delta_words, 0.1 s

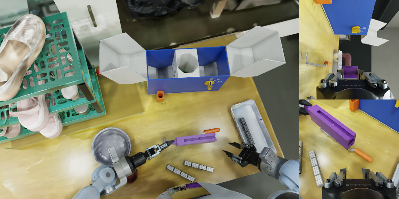R 320 1090 104, -48 80 37, 63 2 77, 38. L 86 1053 121, 88 9 46, 8 -100 5, 30. Camera 1178, 0 96 27, 100 0 0

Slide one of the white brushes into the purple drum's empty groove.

R left 27 down 5 near 17 ccw 6 tipleft 1 open 1 L right 0 tipaway 0 close 30
